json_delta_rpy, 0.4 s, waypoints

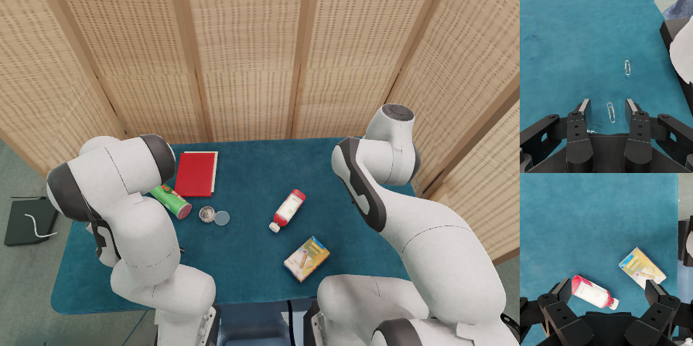R 331 -250 318, 0 3 -100, -100 3 0, 85. L 172 321 31, -6 -64 -76, -100 9 0, 41. Camera -181 16 1134, 56 3 -83, 7 -100 2

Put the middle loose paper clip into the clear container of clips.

{"left": {"position": {"x": -3.7, "y": -4.3, "z": -8.0}, "rotation": {"roll": 0.5, "pitch": 0.0, "yaw": 0.0}, "grip": 0.47}}
